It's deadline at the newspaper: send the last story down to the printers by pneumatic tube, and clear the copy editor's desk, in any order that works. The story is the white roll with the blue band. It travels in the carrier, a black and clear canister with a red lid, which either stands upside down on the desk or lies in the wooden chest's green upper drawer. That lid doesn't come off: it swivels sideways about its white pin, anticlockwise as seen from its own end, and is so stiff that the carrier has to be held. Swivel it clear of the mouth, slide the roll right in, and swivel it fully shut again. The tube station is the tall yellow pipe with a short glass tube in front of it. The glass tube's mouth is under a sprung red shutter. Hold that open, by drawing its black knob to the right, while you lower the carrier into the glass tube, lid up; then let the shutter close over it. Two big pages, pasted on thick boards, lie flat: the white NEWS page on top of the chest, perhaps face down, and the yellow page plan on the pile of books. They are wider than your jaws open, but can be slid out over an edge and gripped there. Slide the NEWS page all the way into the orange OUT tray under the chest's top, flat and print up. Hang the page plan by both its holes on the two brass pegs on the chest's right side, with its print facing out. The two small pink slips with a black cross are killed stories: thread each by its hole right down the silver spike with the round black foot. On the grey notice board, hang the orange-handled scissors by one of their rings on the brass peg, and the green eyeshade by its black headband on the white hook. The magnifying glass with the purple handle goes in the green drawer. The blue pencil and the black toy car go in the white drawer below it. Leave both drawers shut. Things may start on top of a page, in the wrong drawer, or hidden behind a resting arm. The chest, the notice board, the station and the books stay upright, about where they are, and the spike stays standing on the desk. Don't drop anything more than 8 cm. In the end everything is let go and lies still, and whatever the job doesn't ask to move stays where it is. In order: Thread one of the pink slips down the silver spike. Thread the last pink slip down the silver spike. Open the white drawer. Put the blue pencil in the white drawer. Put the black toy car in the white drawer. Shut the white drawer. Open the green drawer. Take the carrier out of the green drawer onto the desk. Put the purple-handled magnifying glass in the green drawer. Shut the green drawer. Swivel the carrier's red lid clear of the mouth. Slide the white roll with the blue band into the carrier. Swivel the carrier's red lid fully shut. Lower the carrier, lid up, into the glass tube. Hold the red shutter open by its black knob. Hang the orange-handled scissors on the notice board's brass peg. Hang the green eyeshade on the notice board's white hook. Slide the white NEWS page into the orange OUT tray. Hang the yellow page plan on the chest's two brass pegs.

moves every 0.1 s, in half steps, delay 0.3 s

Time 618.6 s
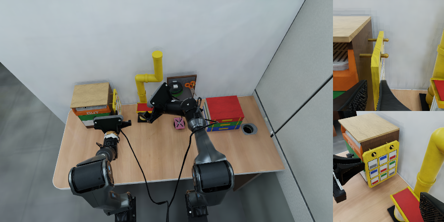C556 R475665369422546543549501587099 L430689375489526596599502511017

L504512466484500498500
L505514471484500498500
L503514472487498499500
L503514472487498499500
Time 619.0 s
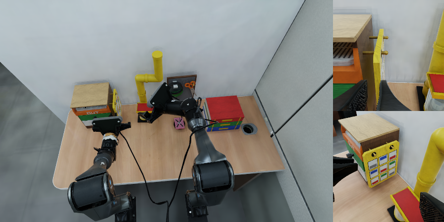C556 R475664369422546543549501587099 L431687371489531595599501511017

L503512472487500499500
L502514477489500498500
L504518483490500499500
L501518487492498498500
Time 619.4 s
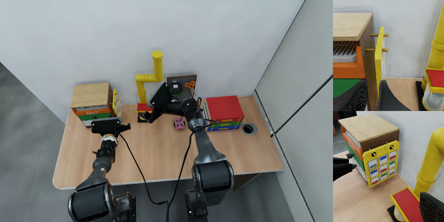C556 R475664369422546543549501587099 L431686368489535593599502511017

L501516490494498499500
L499514491
L499514491
L500512493
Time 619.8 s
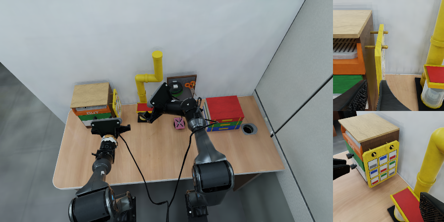C556 R475664369422546543549501587099 L431686367489536593599502511017

L501510494
L501506497
hold
hold
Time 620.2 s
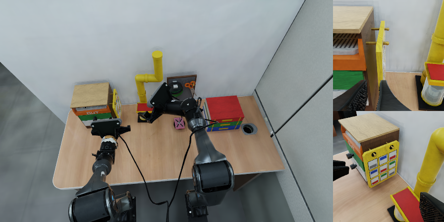C556 R475664369422546543549501587099 L431688366489538592599501512017

hold
R506500491 L503498493500502500520
R514502484500504500500 L503498486500502500520
R527502468500508500500 L503496475499500498540
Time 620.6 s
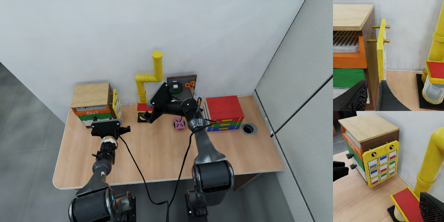C556 R475664369422546543549501587099 L431688366488538592599502512017

R538502459500510500500 L504496469497500499540
R533500467500508500500 L500496474497498499528
R528500473500508500500 L499498472498500501530
R524500475500506500500 L499496469500500500523
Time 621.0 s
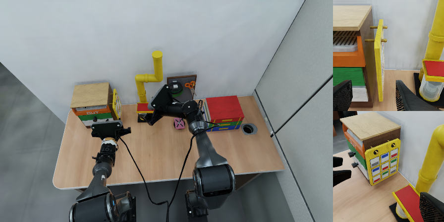C556 R477665365423547544551501586099 L432687363489538592599501511069

R520502480 L499498477499500498510
R519504481500504500500 L501498483
R516504477 L499498487
R515504476497504499500 L499500487
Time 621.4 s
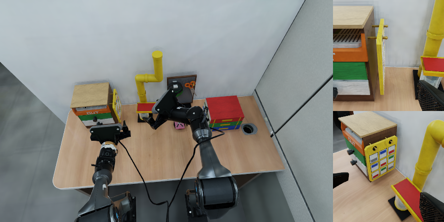C556 R482664362425546548555501584099 L432686358490538592599502511098

R511502481 L496502491
R511504481 L497502495
R513506480 L496502498
R514508477499502498500 L496502498
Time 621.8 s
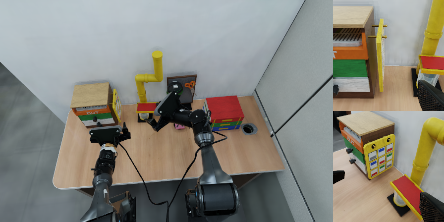C556 R483664360426545550556501583099 L433685356490538592599501511098

R513506480
R509506485
R507506488
R504506488
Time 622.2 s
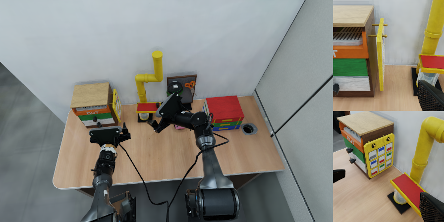C556 R485664358427545551558501582099 L432685356489538592599501511098

R502508489
R502508489
R503508491
R502504492
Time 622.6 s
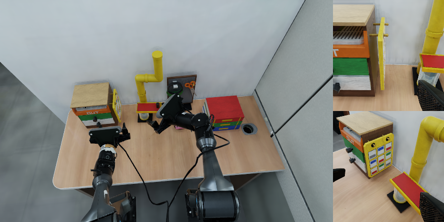C556 R485664358427545551558501582099 L432686356489538592599501511098

R501502494
hold
hold
hold
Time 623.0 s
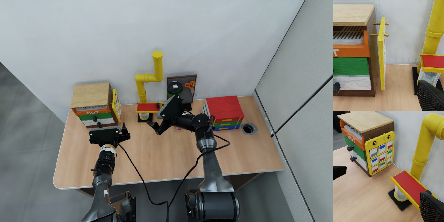C556 R486664357427546551557500582099 L432686356489538592599501511098

hold
hold
hold
hold
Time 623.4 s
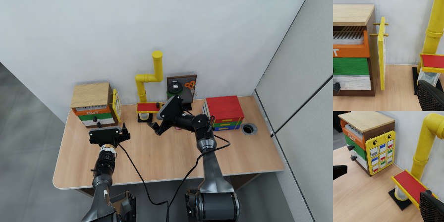C556 R486665356427546551557501582099 L432686356489538592599501511098

hold
hold
hold
hold
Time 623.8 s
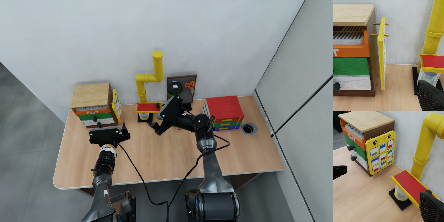C556 R486665356427546551557501582099 L432686356489538592599501511098

hold
hold
hold
hold
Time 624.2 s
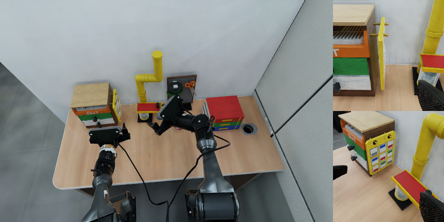C556 R486665356427546551557501582099 L432686356489538592599501511098

done
